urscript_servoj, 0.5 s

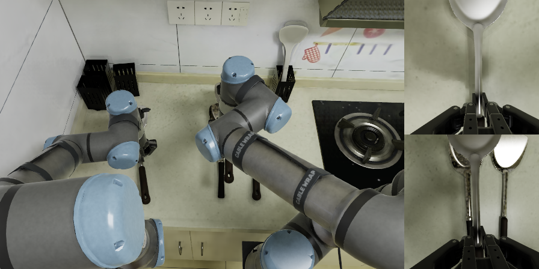R joints -50 -78 -128 -64 90 40, 362 -120 143, 0 0 -100, 0 -100 0, 14. L joints -81 -81 -144 -45 90 -5, 331 171 44, 0 0 -100, 25 -97 0, 14. Camera -157 -55 994, 53 2 -85, 4 -100 0
servoj([-0.8710, -1.3549, -2.2415, -1.1197, 1.5705, 0.6957]) # right
rq_move(214) # right
servoj([-1.4063, -1.4143, -2.5070, -0.7918, 1.5720, -0.0955]) # left
rq_move(215) # left

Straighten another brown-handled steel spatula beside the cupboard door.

rq_move(254) # right
servoj([-1.4269, -1.4384, -2.4846, -0.7879, 1.5720, -0.0738]) # left
rq_move(255) # left
